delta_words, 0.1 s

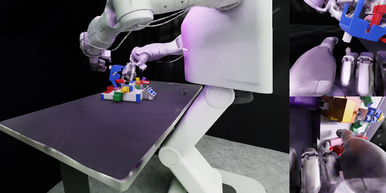R -114 181 994, 7 84 -53, 70 -42 -58, 33, tips -40 -74 200, -37 -114 198, -18 -75 99, 1 -78 90, 19 -87 80. L -223 47 911, 54 33 78, -64 75 12, 34, tips -46 74 198, -43 118 198, -17 75 101, 3 76 93, 21 82 84. Camera 243, 0 26 97, 100 0 0

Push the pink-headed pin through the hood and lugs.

R tipaway 0 open 4t500500500 L right 0 tipaway 0 open 2t500501500r500500500
